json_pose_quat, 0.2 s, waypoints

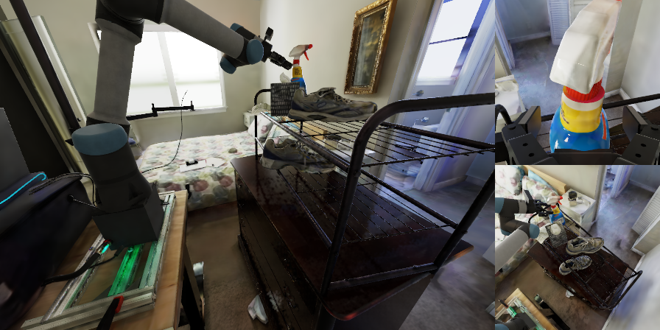R 705 272 507, 81 -30 -50, -35 -94 0, 75. Camera 283 -555 442, 21 88 -43, 97 -26 -5
{"arm": {"position": [0.705, 0.272, 0.507], "rotation": [0.088, 0.853, -0.157, 0.491], "gripper": 0.075}}

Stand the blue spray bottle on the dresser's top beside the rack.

{"arm": {"position": [0.715, 0.268, 0.500], "rotation": [0.093, 0.855, -0.151, 0.488]}}
